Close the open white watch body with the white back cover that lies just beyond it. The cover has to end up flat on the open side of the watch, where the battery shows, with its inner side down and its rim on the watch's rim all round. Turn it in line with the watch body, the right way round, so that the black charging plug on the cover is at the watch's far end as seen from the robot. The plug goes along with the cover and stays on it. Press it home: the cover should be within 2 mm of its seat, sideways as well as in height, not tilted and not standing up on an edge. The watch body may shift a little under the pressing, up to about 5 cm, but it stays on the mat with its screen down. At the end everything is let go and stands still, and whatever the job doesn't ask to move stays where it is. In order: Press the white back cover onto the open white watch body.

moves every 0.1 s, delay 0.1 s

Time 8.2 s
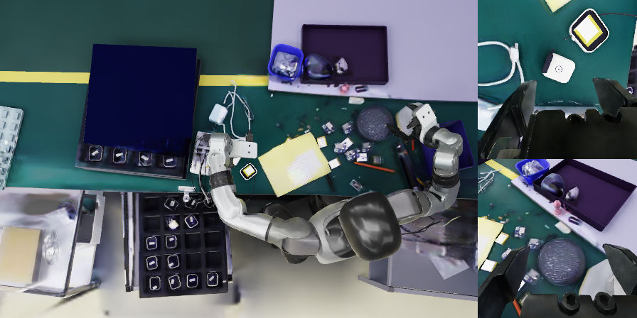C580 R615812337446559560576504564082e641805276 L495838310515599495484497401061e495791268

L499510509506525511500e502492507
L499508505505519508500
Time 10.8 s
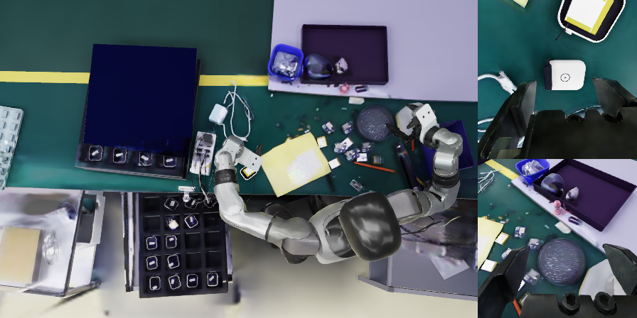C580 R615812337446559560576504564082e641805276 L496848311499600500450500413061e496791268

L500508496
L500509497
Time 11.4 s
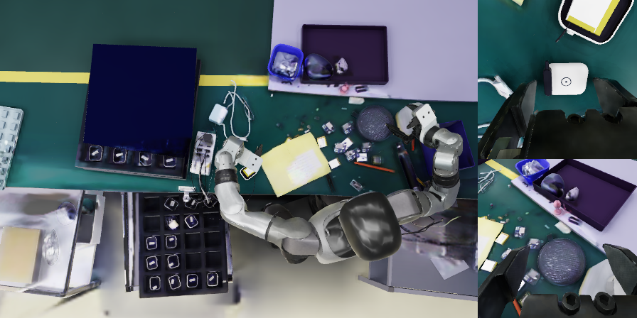C580 R615812337446559560576504564082e641805276 L496850311499600500450500413061e496792268

L500503496
L500503496
L500503496
L500503497
L500503497
L500502499499500500476
L501500501500500499476
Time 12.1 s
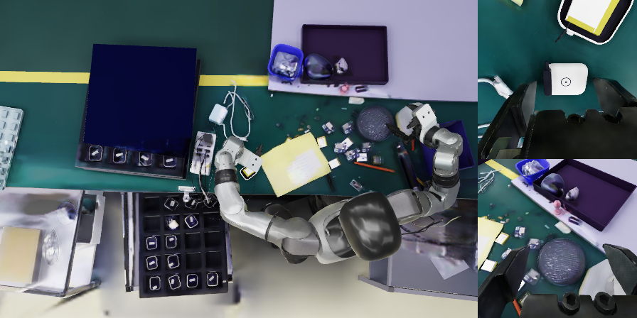C580 R615812337446559560576504564082e641805276 L496850311499600500450499413056e496792268

L502500503501500499485
L503500504501500499491
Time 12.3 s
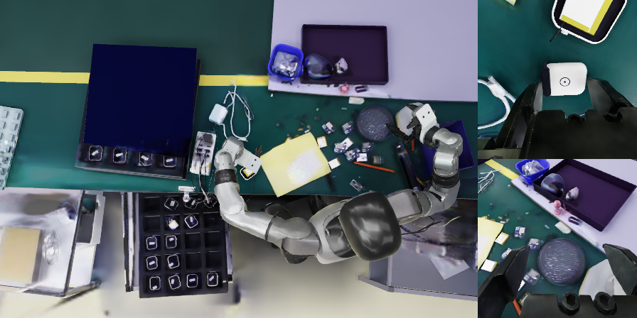C580 R615812337446559560576504564082e641805276 L495850310498600499450498414046e496792268

L507488500501507499491
L511477496501515499491
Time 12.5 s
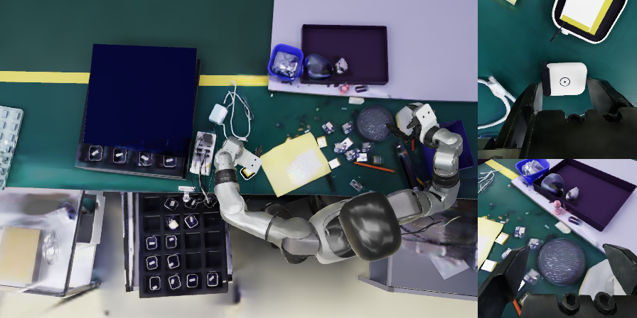C580 R615812337446559560576504564082e641805276 L495850310498600499449498414046e496792268

L516475490501520499490
L518479489501518499490
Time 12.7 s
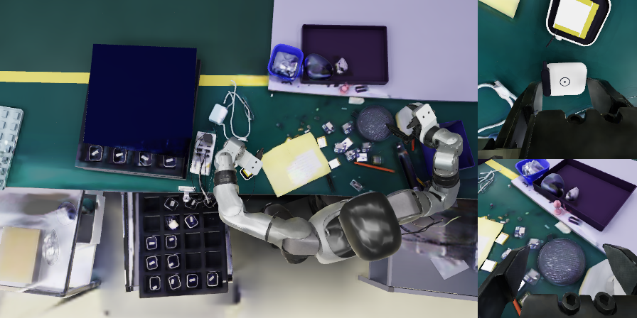C580 R615812337446559560576504564082e641805276 L497847309498600499442498419046e495790267

L518485490501515498490
L513490494501509498490
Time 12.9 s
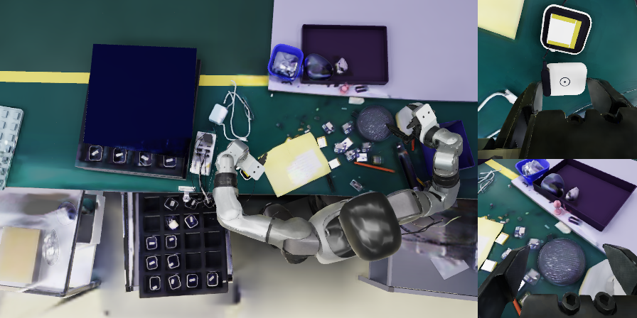C580 R615812337446559560576504564082e641805276 L499844306498600499434498425046e494788265

L511494495501508499490
L510496495501507499490
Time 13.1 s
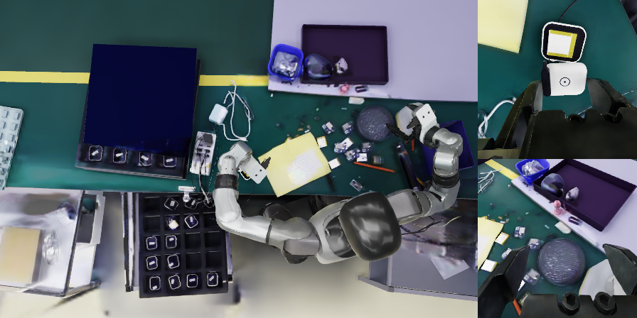C580 R615812337446559560576504564082e641805276 L501843305499600499430498429046e493788263

L509497495501507500490e498492497
L507497497502505500490e498491498
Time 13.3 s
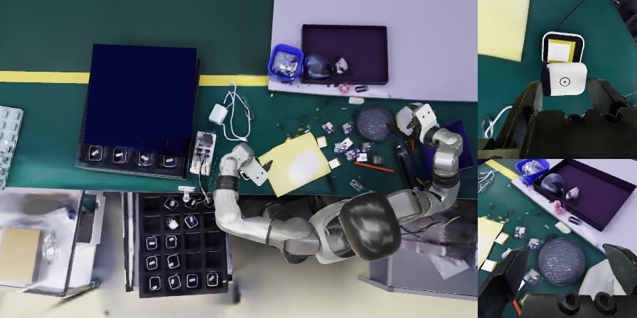C580 R615812337446559560576504564082e641805276 L503843303499600498426498432046e493787263

L506499496501505500490
L507500496500504499490
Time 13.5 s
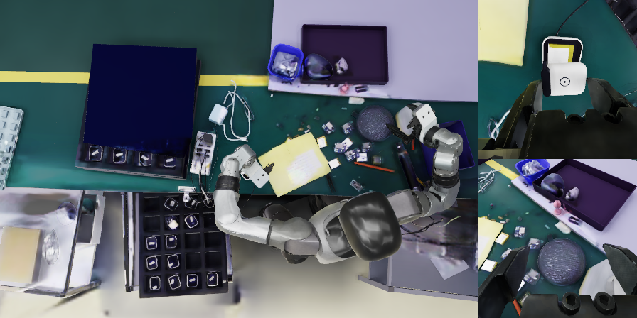C580 R615812337446559560576504564082e641805276 L504842302499600499424498435046e492786262

L506499497501505500490
L504499497501504500490
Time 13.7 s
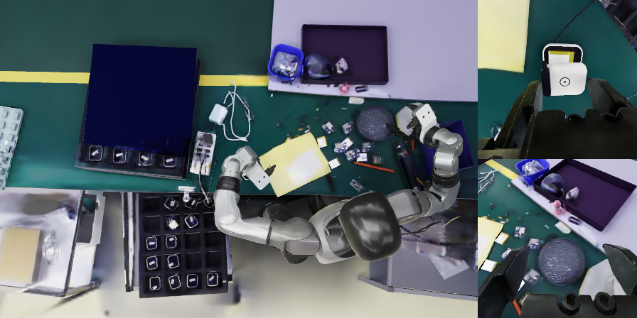C580 R615812337446559560576504564082e641805276 L505843301499600499422499437046e492786262

L502499499
L501498501
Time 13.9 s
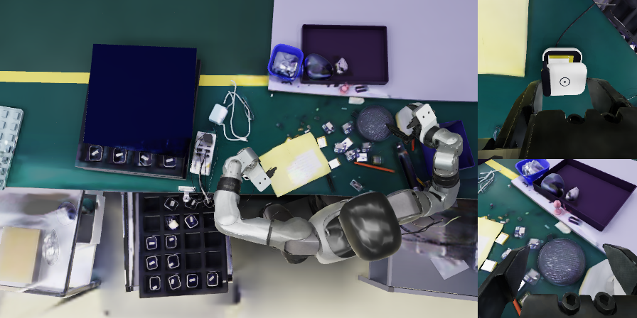C580 R615812337446559560576504564082e641805276 L506843301499600499421498439046e492785261

L500498502
L500498502
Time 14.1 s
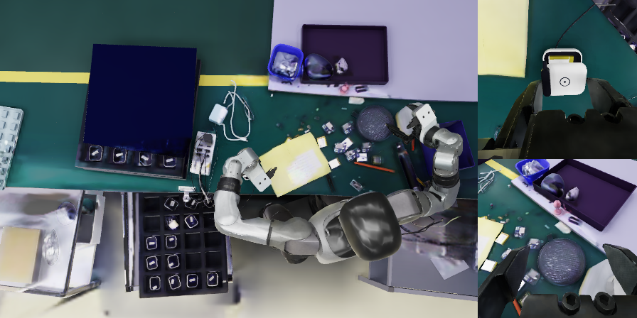C580 R615812337446559560576504564082e641805276 L506843301499600499421499439046e492785261

L500498502
L500498502
L500498502
L500498502
L500498502
L500498502
L500499501
hold
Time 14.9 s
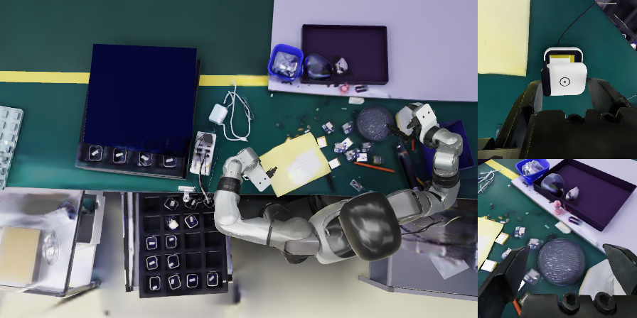C580 R615812337446559560576504564082e641805276 L506842301499600500421499439046e492785261

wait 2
L502501498
L504501495500501500490
L504501495
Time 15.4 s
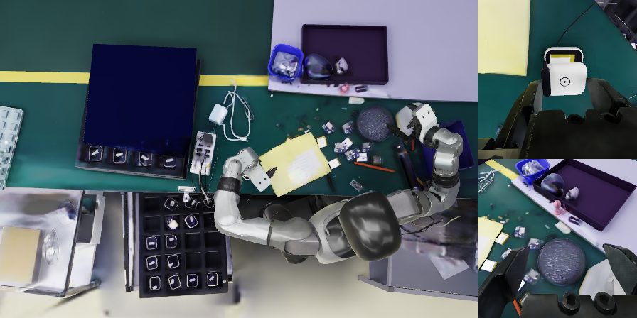C580 R615812337446559560576504564082e641805276 L506842301499600500420499439046e492785261

L503504496500502500490
L502506496
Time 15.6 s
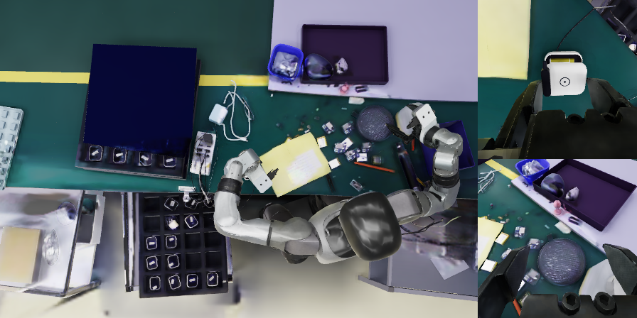C580 R615812337446559560576504564082e641805276 L507842300499600500420499440046e492785261

L501506497
L501505498
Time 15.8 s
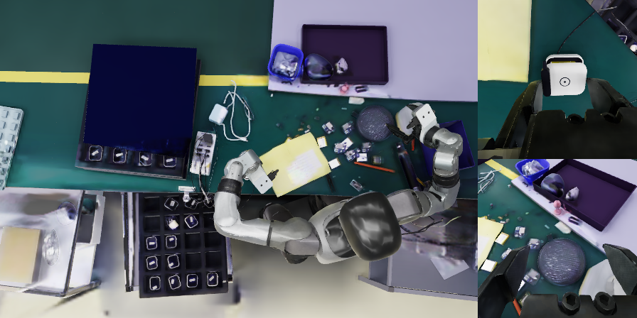C580 R615812337446559560576504564082e641805276 L507843299500600500419500441046e492785260

L500506499
L500508499
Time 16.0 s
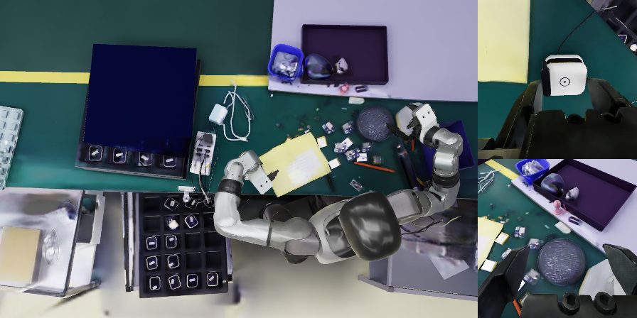C580 R615812337446559560576504564082e641805276 L507844299499600500419500441046e492786260

L500508499
L500508499
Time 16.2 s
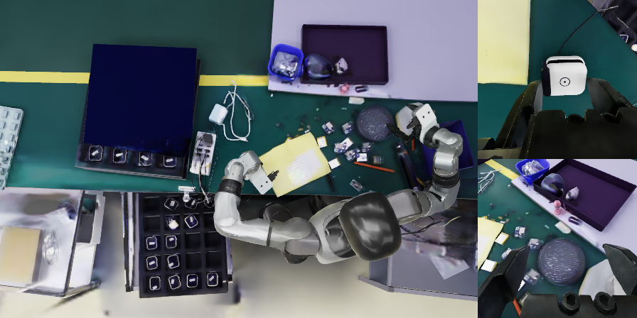C580 R615812337446559560576504564082e641805276 L508844300500600500419500441046e492786260

L500508498
L499508498
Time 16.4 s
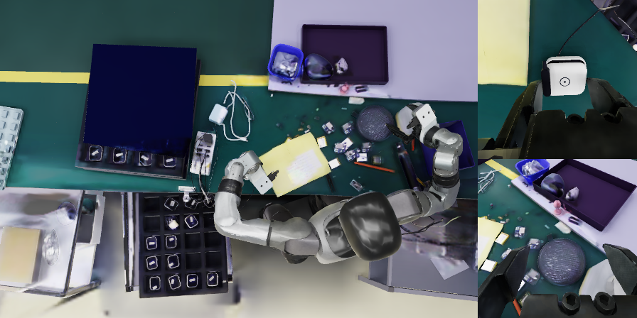C580 R615812337446559560576504564082e641805276 L508845300500600500419500441046e492786260

L500508498
L500508498
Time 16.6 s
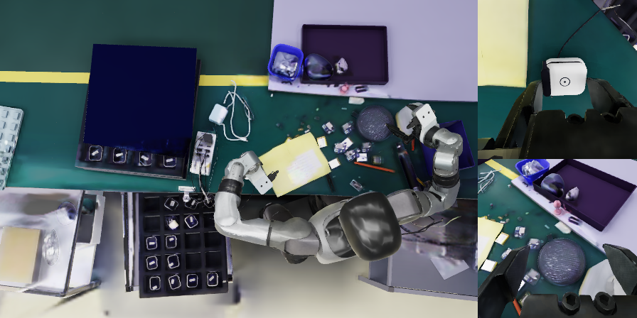C580 R615812337446559560576504564082e641805276 L508846300500600500419500441046e492787260

L500508498
L500508498
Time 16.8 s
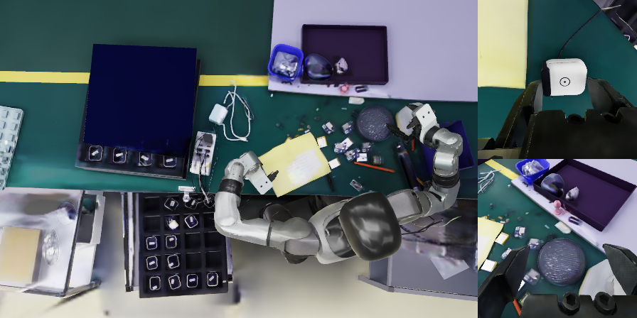C580 R615812337446559560576504564082e641805276 L508847299500600500419500441046e492787261

L500507498
L501508498
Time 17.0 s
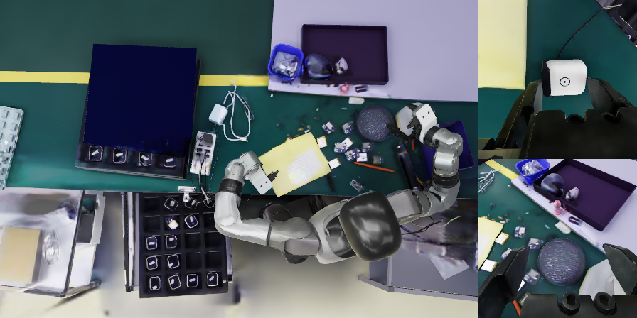C580 R615812337446559560576504564082e641805276 L508847300500600500419500441046e492787261

L501509498
L500500500
hold
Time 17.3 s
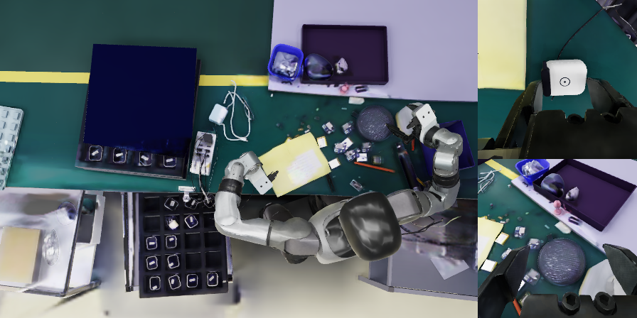C580 R615812337446559560576504564082e641805276 L508847300500600500419500442046e492787261

L501500499
L501501498
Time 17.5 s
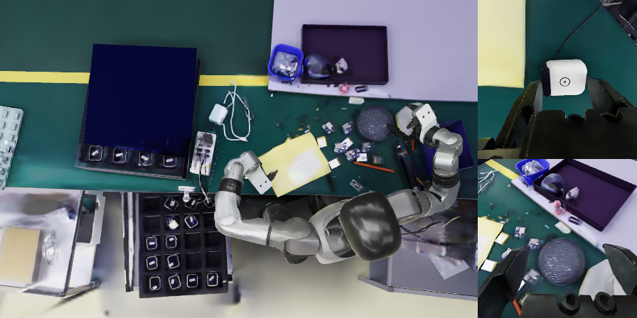C580 R615812337446559560576504564082e641805276 L507847300499600500419500441046e492787261

L502501498
L501501499
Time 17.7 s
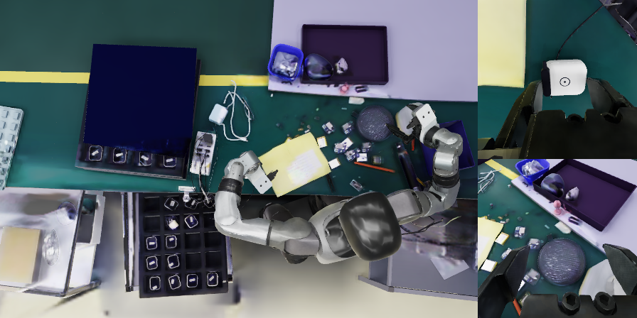C580 R615812337446559560576504564082e641805276 L507847300499600500420500441046e492787261

hold
hold
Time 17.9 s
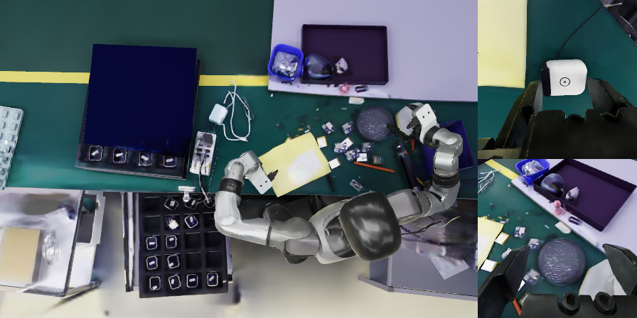C580 R615812337446559560576504564082e641805276 L507847300499600500419500441046e492787261

hold
L500501499500500500514
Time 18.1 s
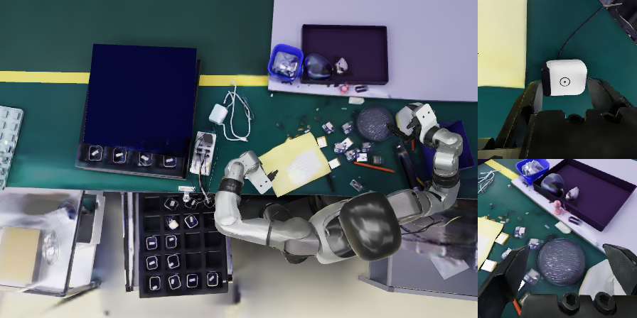C580 R615812337446559560576504564082e641805276 L507847300499600500420500441046e492787261

L500500499500500500514
L500500499501500500511
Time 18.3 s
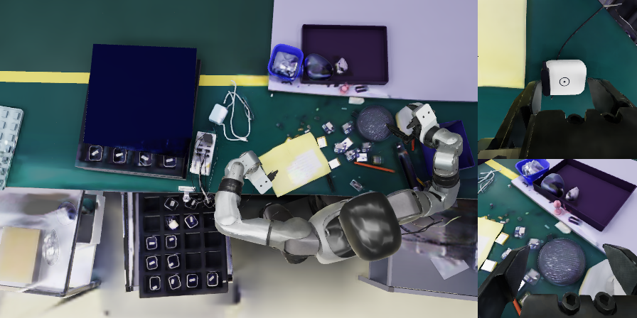C580 R615812337446559560576504564082e641805276 L507847300499600500420500441053e492787261

hold
hold
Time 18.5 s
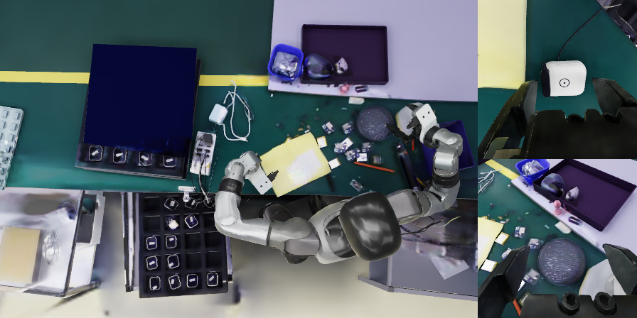C580 R615812337446559560576504564082e641805276 L507847299499600500419500441059e492787261

hold
hold
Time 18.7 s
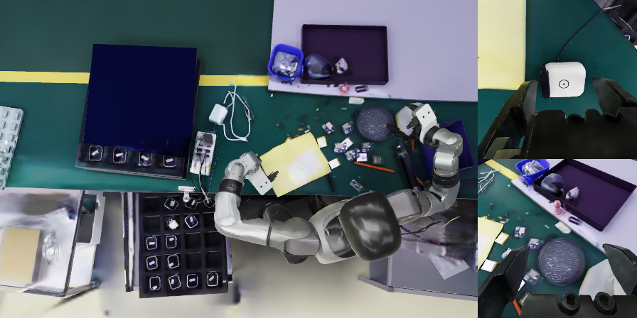C580 R615812337446559560576504564082e641805276 L507848299499600500419500441059e492787261

L500491501
L500482501
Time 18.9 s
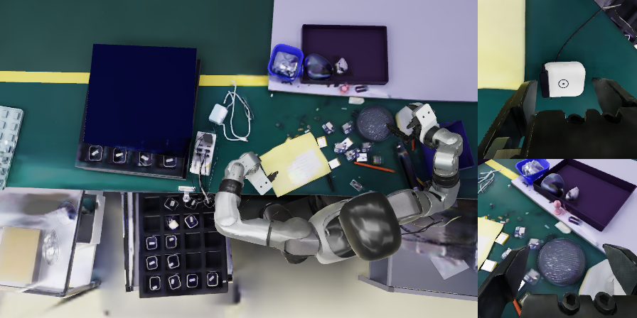C580 R615812337446559560576504564082e641805276 L507847299499600501419500441059e492787260

L501468500
L502459500
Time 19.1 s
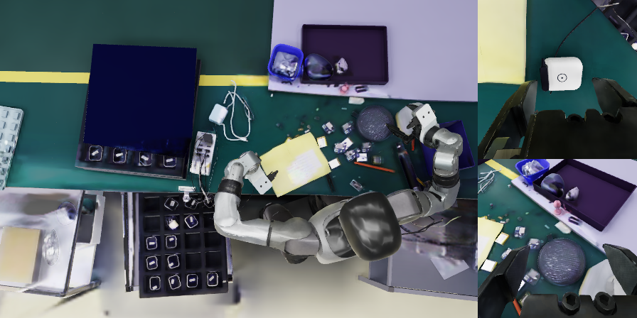C580 R615812337446559560576504564082e641805276 L507844300498600501420499440059e492785260

L503471499
L504487499
